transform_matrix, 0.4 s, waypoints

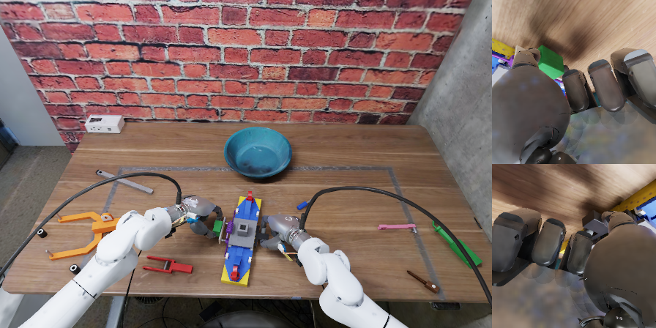R 490 -35 33, 9 47 -88, -99 16 -2, 19, tips -18 -142 245, -16 -170 246, -3 -137 150, 18 -140 143, 34 -151 127. L 513 117 46, -5 -24 -97, 99 -12 -2, 37, tips -47 143 238, -47 190 238, -19 146 142, 0 150 131, 19 159 122. Camera 41 8 890, 66 1 -75, 2 -100 0
right matrix: -0.133 -0.987 0.095 0.490 -0.870 0.162 0.465 -0.035 -0.475 -0.021 -0.880 0.033; gripper: 0.019; thumb: -0.018 -0.142 0.245; index: -0.016 -0.170 0.246; middle: -0.003 -0.137 0.150; ring: 0.018 -0.140 0.143; little: 0.034 -0.151 0.127
left matrix: 0.109 0.993 -0.053 0.513 0.962 -0.118 -0.245 0.117 -0.249 -0.024 -0.968 0.046; gripper: 0.037; thumb: -0.047 0.143 0.238; index: -0.047 0.190 0.238; middle: -0.019 0.146 0.142; ring: 0.000 0.150 0.131; little: 0.019 0.159 0.122

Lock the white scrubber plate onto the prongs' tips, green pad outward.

right matrix: -0.133 -0.987 0.095 0.490 -0.870 0.162 0.465 -0.035 -0.474 -0.021 -0.880 0.032; gripper: 0.000; thumb: -0.017 -0.141 0.245; index: -0.016 -0.169 0.246
left matrix: 0.120 0.991 -0.063 0.511 0.961 -0.132 -0.243 0.111 -0.249 -0.031 -0.968 0.045; gripper: 0.000
